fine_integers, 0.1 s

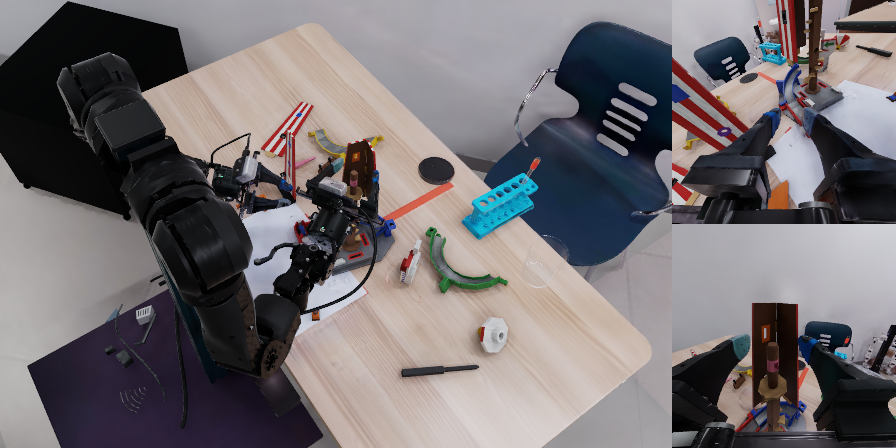R 344 -11 248, 84 49 25, 50 -87 2, 61. L 262 109 95, 75 -63 -20, -66 -72 -20, 26. Camera -98 -572 1094, 33 47 -82, 83 -56 1
34379,-1135,24792,-16522,-4626,-21366,6087,26199,10869,9477,19924,-9645,17577,2588

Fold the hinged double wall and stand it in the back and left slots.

34178,-1081,23845,-16330,-4526,-21379,2006,26203,10881,9486,19909,-9642,17564,2722
